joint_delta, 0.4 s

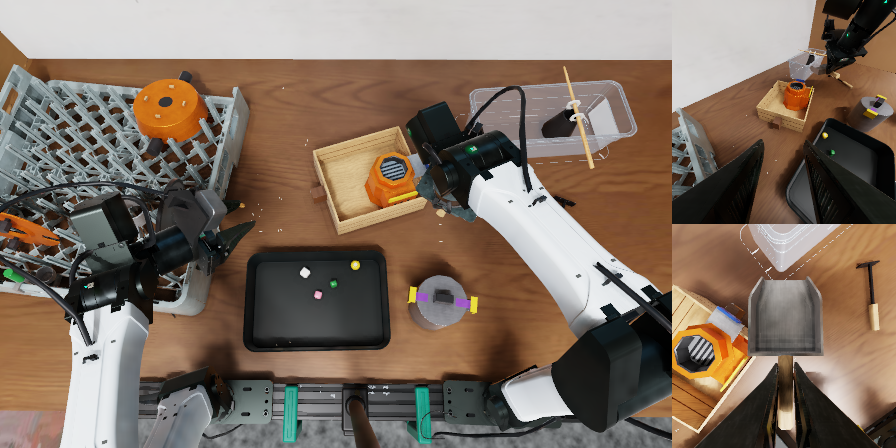R joints 25 99 81 -62 21 56, 346 -165 144, 29 -26 -92, -57 -82 5, 14. L joints 17 61 40 -28 61 45, 279 187 208, 57 -73 -38, -79 -62 1, 39. Camera 64 35 789, 33 1 -94, 1 -100 0

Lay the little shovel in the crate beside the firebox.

R556549638432439362486 L500500500500500500501
